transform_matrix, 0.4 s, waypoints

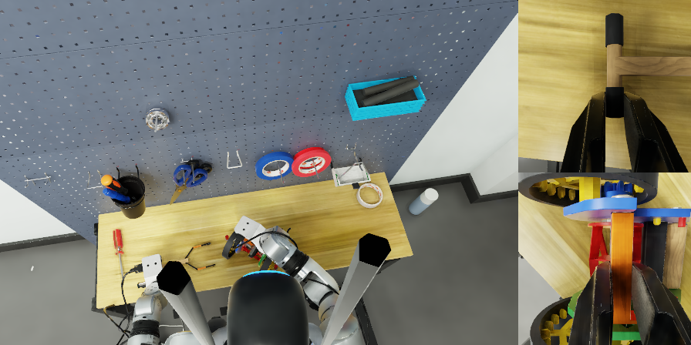R 278 7 81, 18 31 -93, 84 -55 -2, 13. L 211 284 25, 49 13 -86, 23 -97 -2, 11. Camera 6 17 1128, 43 -3 -90, -4 -100 1
right matrix: 0.518 0.836 0.182 0.278 0.777 -0.548 0.310 0.007 0.359 -0.019 -0.933 0.081; gripper: 0.013
left matrix: 0.840 0.225 0.494 0.211 0.184 -0.974 0.131 0.284 0.511 -0.019 -0.860 0.025; gripper: 0.011

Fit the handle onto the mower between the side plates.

right matrix: 0.514 0.841 0.169 0.277 0.783 -0.540 0.308 0.009 0.350 -0.026 -0.936 0.079; gripper: 0.000
left matrix: 0.834 0.253 0.489 0.209 0.200 -0.967 0.159 0.291 0.513 -0.034 -0.857 0.019; gripper: 0.000
